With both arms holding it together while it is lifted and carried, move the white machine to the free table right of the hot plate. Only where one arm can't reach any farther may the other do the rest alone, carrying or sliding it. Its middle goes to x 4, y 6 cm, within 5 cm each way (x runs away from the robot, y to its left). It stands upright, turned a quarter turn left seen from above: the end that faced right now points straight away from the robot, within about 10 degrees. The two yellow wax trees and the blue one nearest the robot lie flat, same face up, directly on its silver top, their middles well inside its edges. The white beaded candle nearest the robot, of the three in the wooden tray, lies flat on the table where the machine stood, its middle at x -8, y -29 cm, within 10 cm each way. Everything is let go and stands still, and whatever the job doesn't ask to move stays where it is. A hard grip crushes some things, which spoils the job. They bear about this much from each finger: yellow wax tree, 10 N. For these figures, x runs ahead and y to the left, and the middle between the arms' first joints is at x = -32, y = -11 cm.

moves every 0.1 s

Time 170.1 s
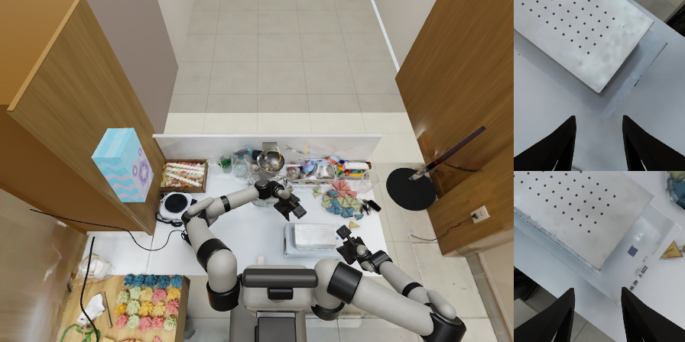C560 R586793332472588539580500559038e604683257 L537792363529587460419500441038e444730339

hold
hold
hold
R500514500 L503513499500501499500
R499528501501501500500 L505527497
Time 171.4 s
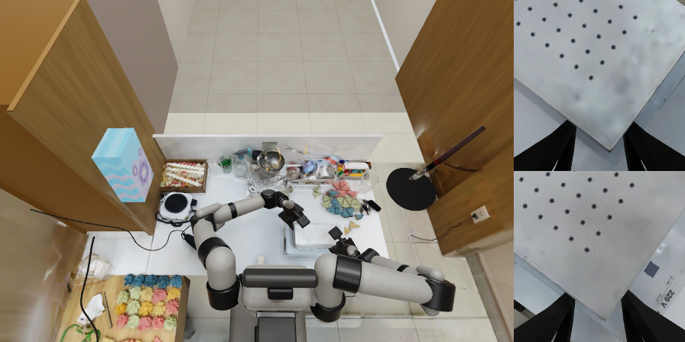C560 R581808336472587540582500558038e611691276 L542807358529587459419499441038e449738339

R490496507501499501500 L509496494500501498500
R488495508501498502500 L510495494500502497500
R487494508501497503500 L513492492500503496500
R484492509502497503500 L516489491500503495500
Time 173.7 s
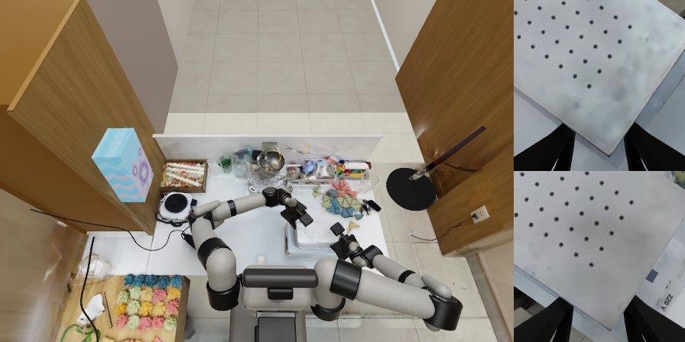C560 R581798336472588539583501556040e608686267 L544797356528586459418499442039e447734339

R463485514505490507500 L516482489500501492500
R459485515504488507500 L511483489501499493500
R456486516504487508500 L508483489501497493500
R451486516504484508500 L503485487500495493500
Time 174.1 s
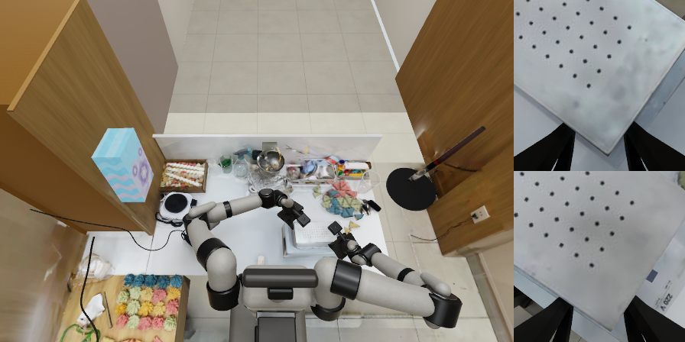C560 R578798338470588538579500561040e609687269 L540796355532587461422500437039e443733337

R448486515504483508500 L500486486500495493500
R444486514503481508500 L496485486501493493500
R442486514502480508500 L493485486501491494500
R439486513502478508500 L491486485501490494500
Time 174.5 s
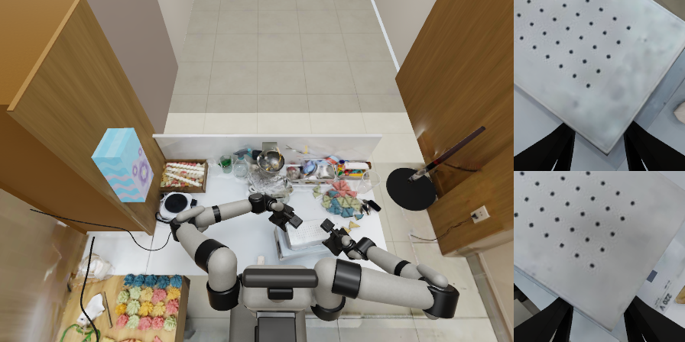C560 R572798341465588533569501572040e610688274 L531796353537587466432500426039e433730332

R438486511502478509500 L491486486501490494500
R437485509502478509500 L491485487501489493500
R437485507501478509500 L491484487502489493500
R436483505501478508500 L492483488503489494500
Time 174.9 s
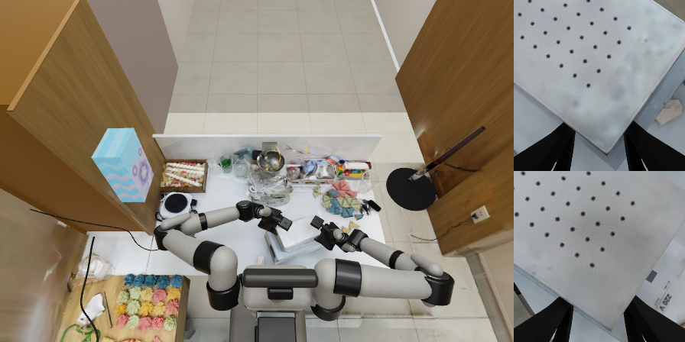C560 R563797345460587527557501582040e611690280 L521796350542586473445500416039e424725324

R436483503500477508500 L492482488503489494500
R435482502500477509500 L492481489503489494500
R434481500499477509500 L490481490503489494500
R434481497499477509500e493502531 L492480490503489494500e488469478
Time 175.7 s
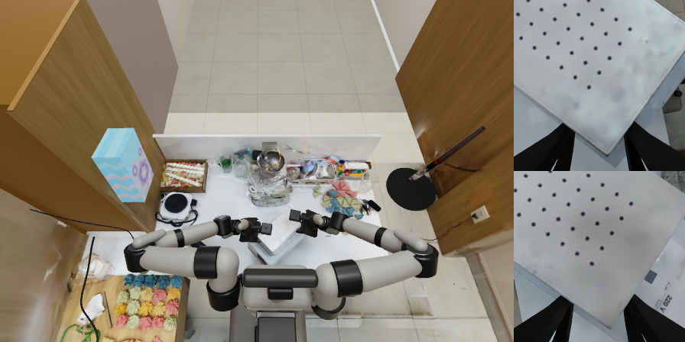C560 R541792353452587509519501598040e608693298 L500792341549587492484500401039e411706302

R439485487497477507500 L497479496505490494500e499471476
R439486486497478507500 L497480497506490494500e502471476
R440486486497478507500 L497478501507490495500
R441486487497478507500 L498478505508490495500
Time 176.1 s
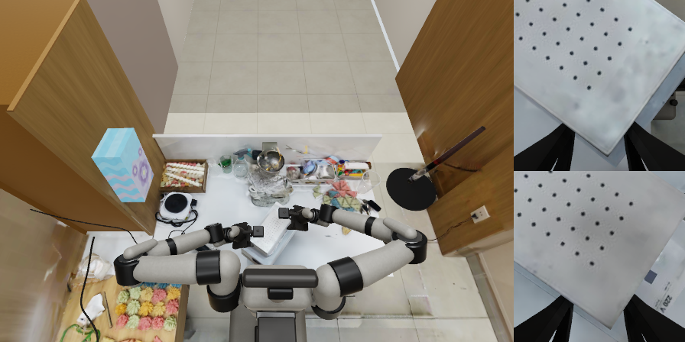C560 R530790356451587500501500600040e605695308 L492790337550587501502500400040e411697292

R442488483496478507500 L499480502506490494500
R442491481495477507500 L499482503506489494500
R442491481495477507500 L499483505507489495500
R441492480495477507500 L498483507508489495500e507484480
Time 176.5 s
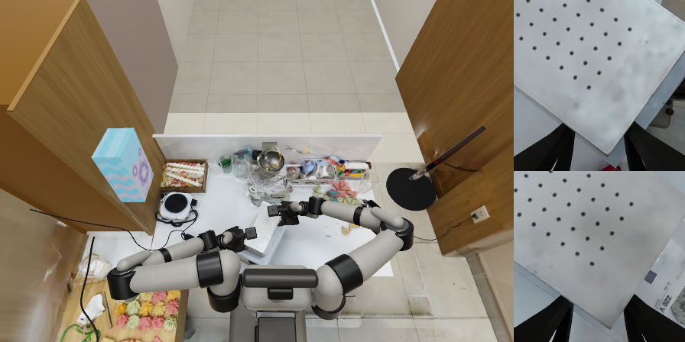C560 R519790359452587490482501598040e600697318 L485790334550586509520499402040e412692283

R442491479495477507500 L497482509508489496500
R442490481496478507500 L496480515509490497500
R442489482496478507500 L496481517509490497500
R441491477494477506500 L495483514508489496500
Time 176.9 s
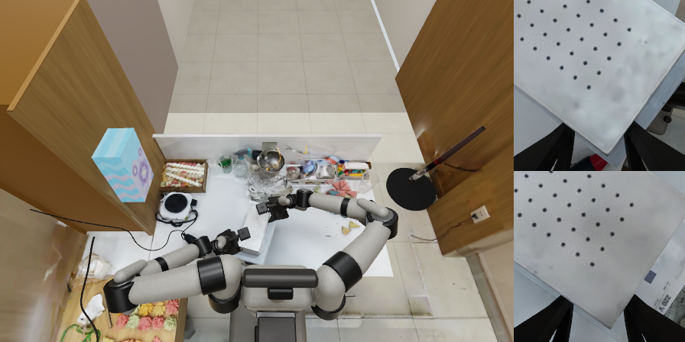C560 R508790364455587483466501594040e592701327 L479790333547586518536500407040e414688276

R442492476494476506500 L495483515508488496500
R441491478495476506500 L494482518509488497500
R441491477494477506500 L493483519509488497500
R442491477494478505500 L491483521509489497500
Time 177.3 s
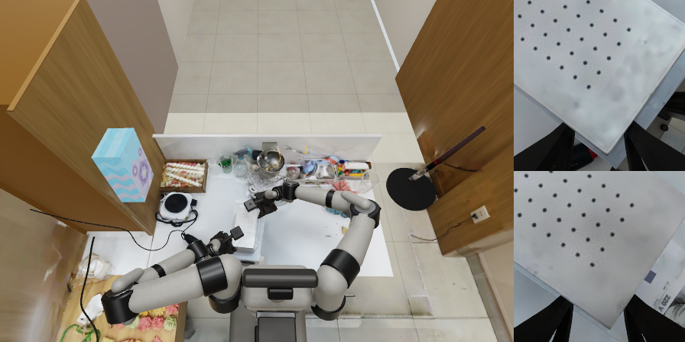C560 R497790368458587476451501587040e584705334 L473789333544586525550500413040e415686271

R443491477494478505500 L490483523509489498500
R444490480495479506500e466522518 L489483528509490499500
R446490482495480506500e466522516 L489483531510492499500
R451491484494483506500 L489483536510495500500e501501501
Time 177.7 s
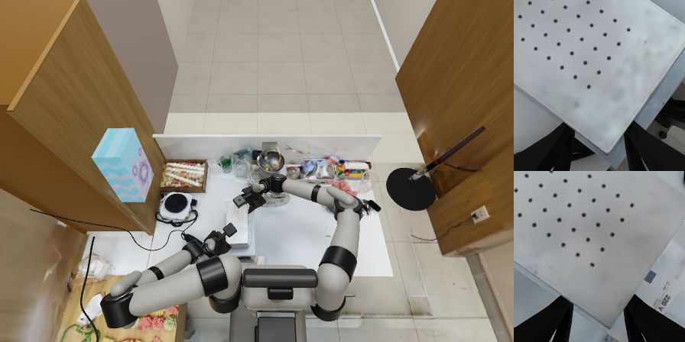C560 R484791374462587469438501578040e572712341 L466790336540586531563499422040e415685269

R455491486495485505500 L491483539510496500500
R462491491496488504500 L494482546511499500500
R466492494496490504500 L497482549511500500500
R471498495495491505500 L500487550511502500500
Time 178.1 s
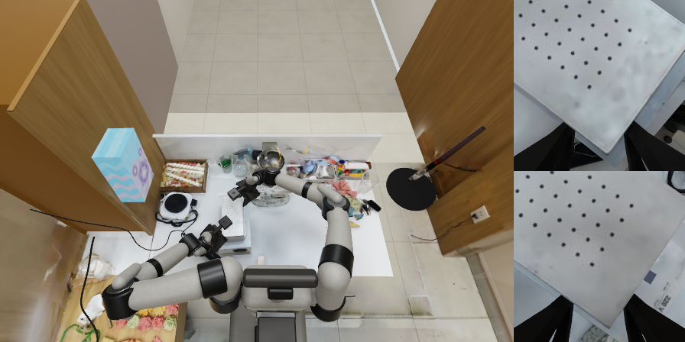C560 R479791382463587468436500577040e564715344 L462790343538586533566500424040e414687273

R473502493495492505500 L503492549510503500500
R476509489495493504500 L505498544510503499500e500505533
R476511486496493504500 L507500542510503499500e501506532
R474509480496492505500 L508495537511503500500
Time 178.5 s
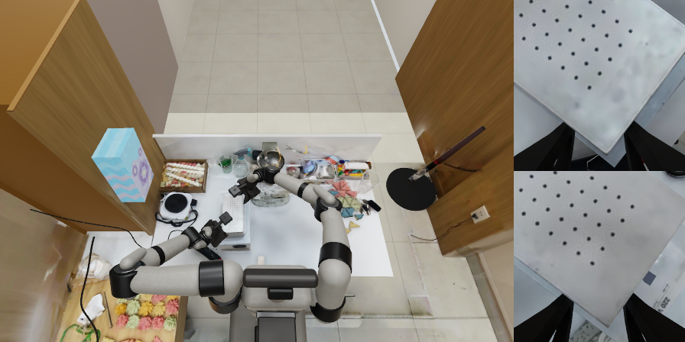C560 R480799389463587468437502578040e559721345 L461798350539587531563500422040e413690285

R474505478497492505500 L508491535512501499500
R470501475497491506500 L506490530511501499500
R469501475497491506500 L506490530511501499500
R472499478497492506500 L505489528510500499500
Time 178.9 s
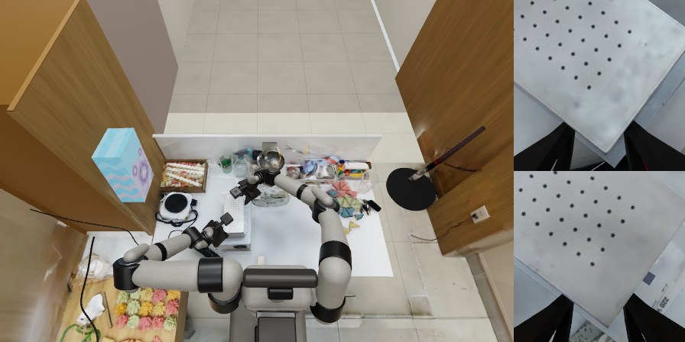C560 R480803389463587468437502578040e558724345 L462802351539587531563499422040e413693290

R474497482498494505500 L504490526510500499500
R477495486499495505500 L503489523508500499500
R479494491500496504500 L503489519507500500500
R484494494500497503500 L502490515505500500500
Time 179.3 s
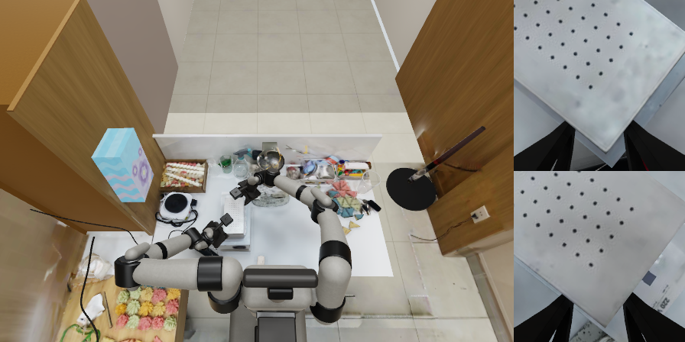C560 R480805389463587468437501578040e557725345 L461804351539587532564500423040e413694291

R487494496501498503500 L502492511504500500500
R487494496501498503500 L503492510503500500500
R490495497 L501493507
R493495499501498502500 L499494505
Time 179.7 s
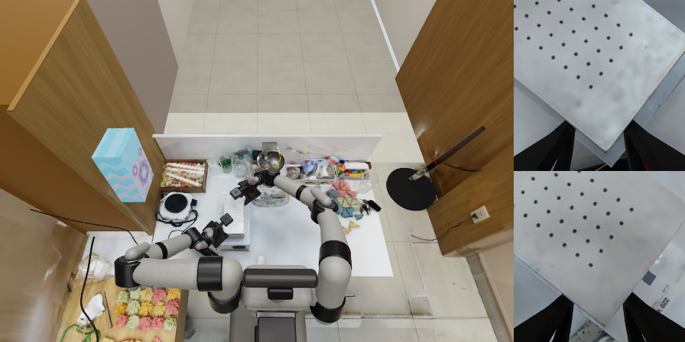C560 R480805389463587469437501577040e557725345 L461804351539587532563500423040e413694291

R495496501 L498495503502500500500
R496496502501499501500 L499495502
R497497503 L499496500
R498497503500501500500 L497497499501500500500
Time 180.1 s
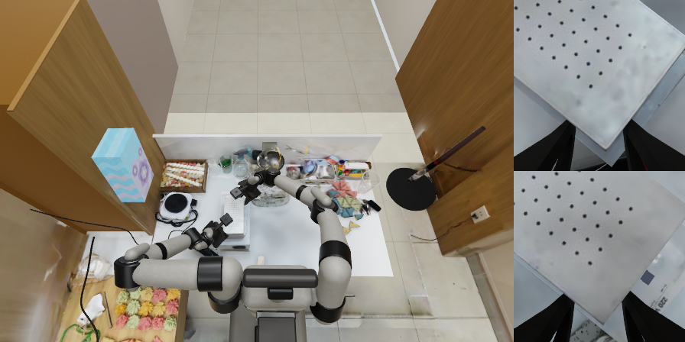C560 R480805390462587469436500577039e557725345 L461804351539586532563500423039e413694291

R499497504 L497498498
R499498504 L496499497500500501500
R499498503 L497499497
R497498500 L498499499
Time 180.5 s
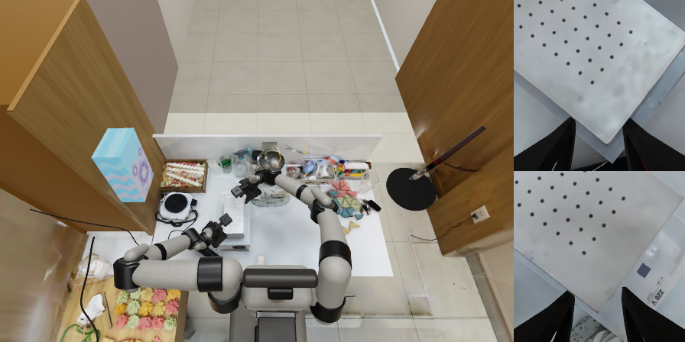C560 R481805391462587469438500578039e557725345 L461804351539586532563500423039e413694290

R497498499
R497498499 L499499498
R497498499 L499500498
R497498499 L499500498
R498499499 L499500499
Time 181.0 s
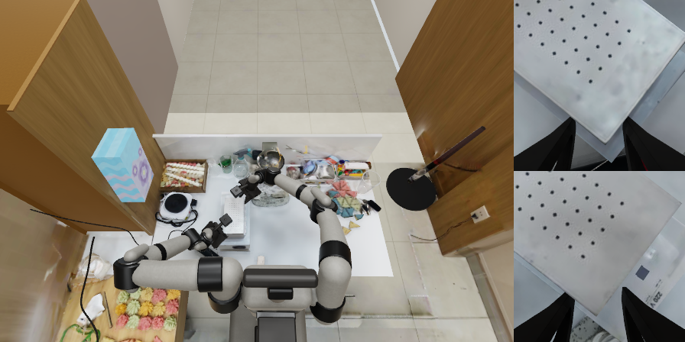C560 R480804391462587469437500578039e556725345 L461804351539586532563501422039e413693290

hold
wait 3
R508494505501501500500 L494493494500501500500
R516489511501503500500 L489485487500502500500
R516477512 L489474491
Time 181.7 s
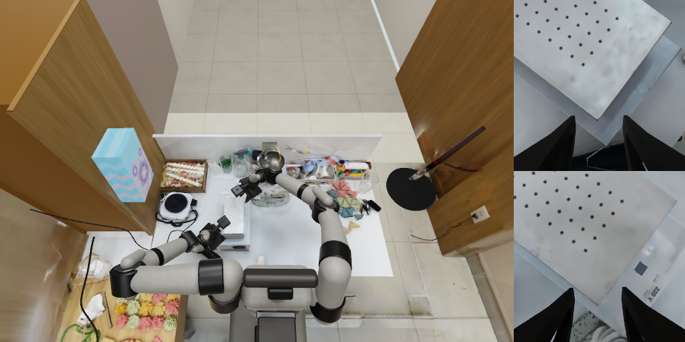C560 R482802392461587470437499578039e558723345 L458800347539587531562500421039e413690284

R514468510 L492467498
R511467503500502499500 L494468507501502502500
R514472499500503498500 L491474512502504505500
R524485492500506496500 L491482522503509509500
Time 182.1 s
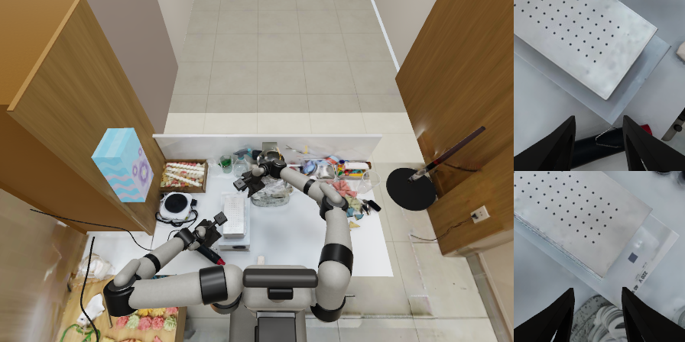C560 R486790392461587470439500579039e565716344 L455790348536588530559503419039e415686276

R534495488500510494500 L491486528504512513500
R536500486501511495500 L492491531504514515500
R536500486502511495500 L491493533503514514500
R536499486502511495500 L491494534503514514500
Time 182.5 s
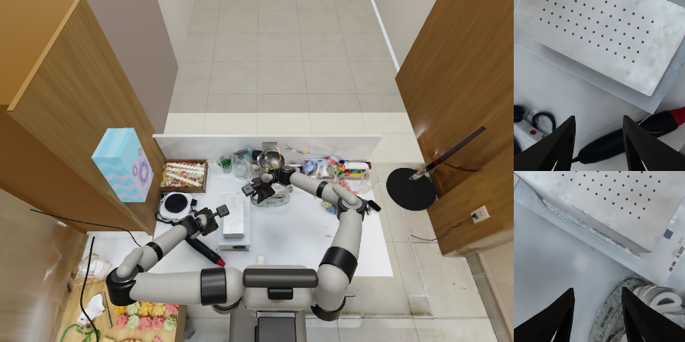C560 R498789384464590474449504586039e576709339 L450787359523593528541517411039e415686282

R536499485502511495500 L491493534503514515500
R537500486502511495500 L492493533503514514500
R537501486502511495500 L492493534504513514500
R537502489501512495500 L490494533504513515500
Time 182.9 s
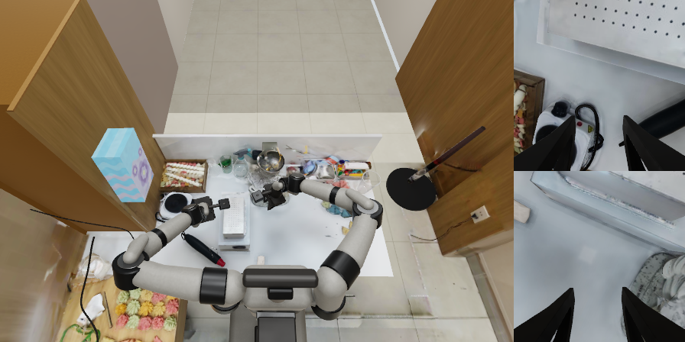C560 R509789377467592479458506591039e584702333 L446785370510595529523527406039e416686290

R537503490501512495500e523491481 L491496532503514515500
R538505493502511495512e522494481 L489497533503513514500
R539507494502511496512 L488499532503513512500
R541511496501511495508 L488502530502510509500
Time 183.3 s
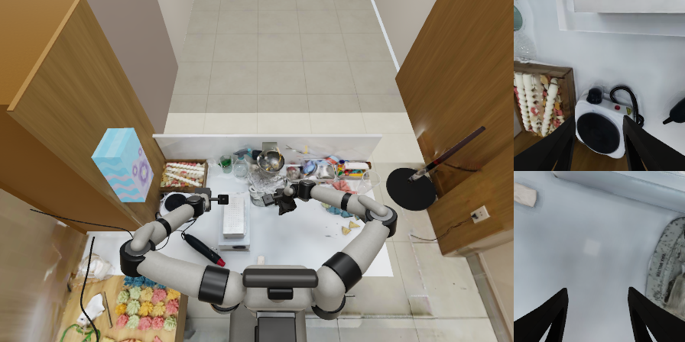C560 R523791373470594484472508596049e593699326 L439784383495594533498533406039e418686299

R541511497501511495500 L487505529501507506500
R539510499502511495500 L485509529500505504500
R539509498502511495500 L484513526500505504500
R540510498501511495500 L482514525500506505500e500516518
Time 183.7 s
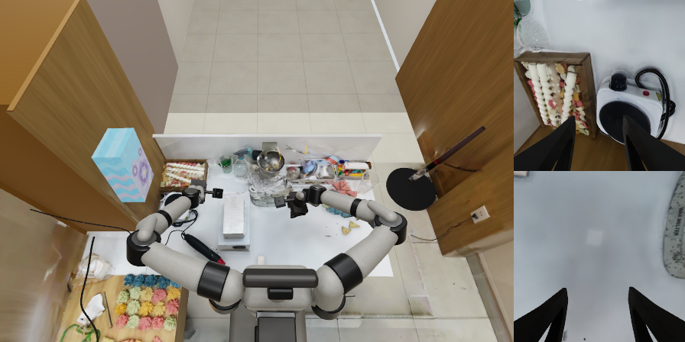C560 R538795371475596488485508599050e598698320 L430787394490593536489535407039e420689306

R540510498501511495500 L483515525500506504500e500517517
R540510498501511495500 L482516524500505504500
R540510497501511495500 L481518522500505504500
R540511497501511496500 L483515525500506504500
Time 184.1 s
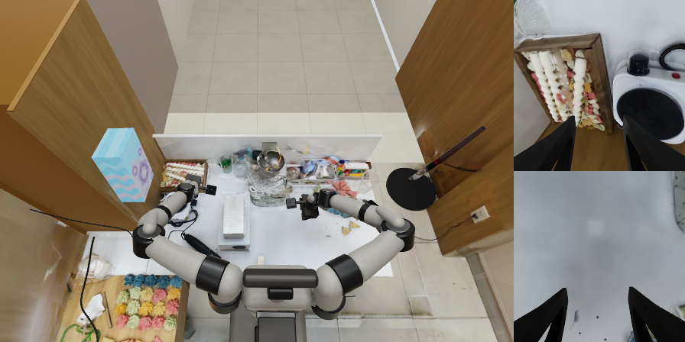C560 R551799370479597492497508600050e601697315 L421792403485592537480534408039e420695312

R541511497501511495500 L483515526501506504500
R542512496501512495500 L483516526501505504500
R542512496501512495500 L484517525500505504500
R542512496501512495500 L485516525500506504500
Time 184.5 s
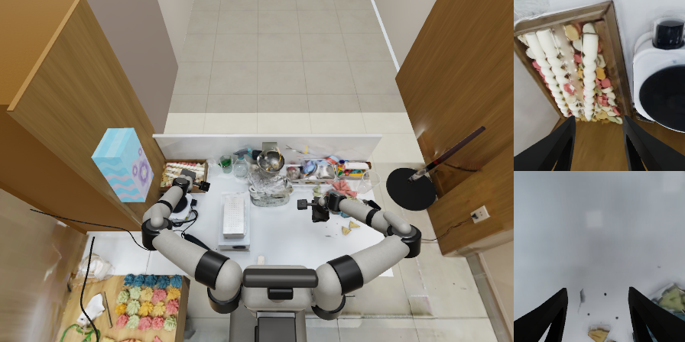C560 R565802368483598495511507599050e604696311 L411796413481590539471533410039e423702320

R543512495501511494500 L486516525501506504500
R542512495501511495500 L489521523501504503500
R543512495501511495500 L492525520500503501500
R543512495501512495500 L499531517
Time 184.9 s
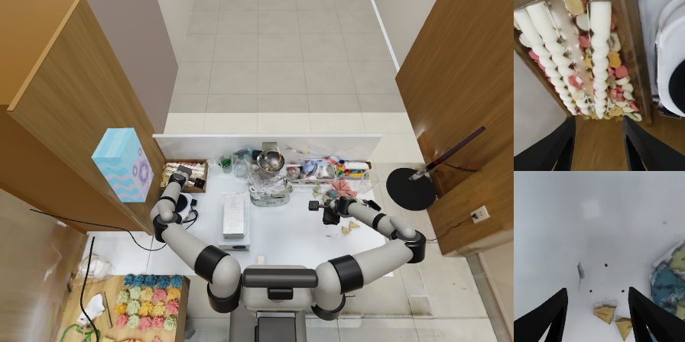C560 R579806367488599498523505597050e606697307 L403802422478588541466533412039e428711327

R542512494500511494500 L501533515
R542512494500511494500 L506525508
R542512494501511494500 L510514502
R542512494501512495500 L508504501
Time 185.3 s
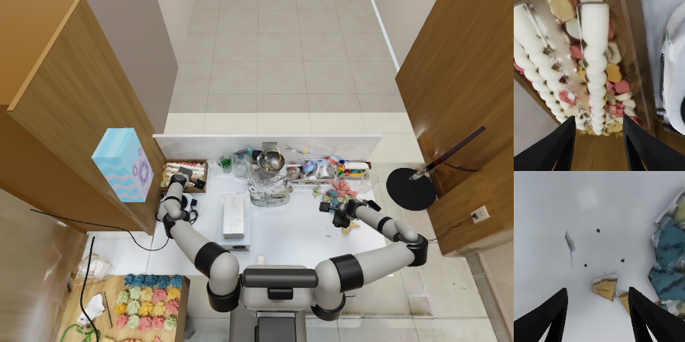C560 R593811365494600499536503593050e608698305 L403810424478589540466532412039e432718332

R540511494501511495500 L505500502
R528507496500507496500 L505500502
R519509499501505497500 L504500503
R516512501501505498500e504511501 L503500502
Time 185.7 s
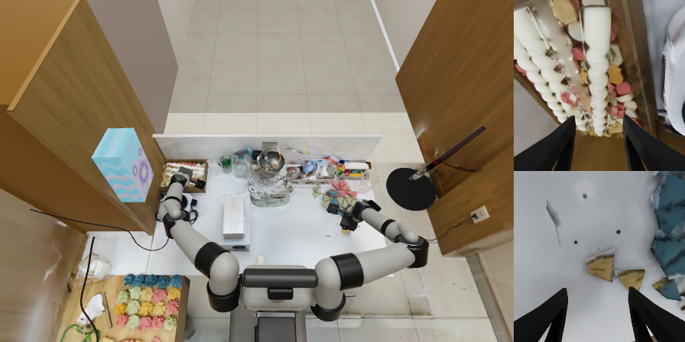C560 R603815364498600499544501590050e609700305 L403810424479589541465532412039e432718332

R516515498501505498500 L504500501
R511515496500503498500 L502500500
R510513497500502498500 L499500500
R507511499
